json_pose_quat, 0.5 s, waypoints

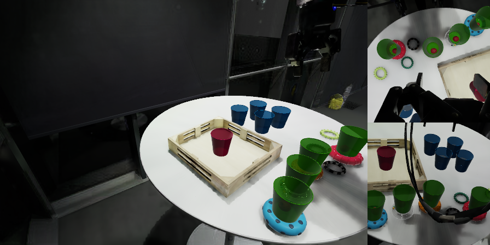R 541 20 307, -23 4 -97, 22 97 -1, 87. Camera 286 563 448, 76 -42 -49, -51 -86 -4
{"arm": {"position": [0.541, 0.020, 0.307], "rotation": [0.116, -0.112, -0.987, -0.007], "gripper": 0.087}}

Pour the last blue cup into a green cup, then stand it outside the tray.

{"arm": {"position": [0.534, 0.036, 0.317], "rotation": [0.131, -0.114, -0.985, -0.016], "gripper": 0.088}}
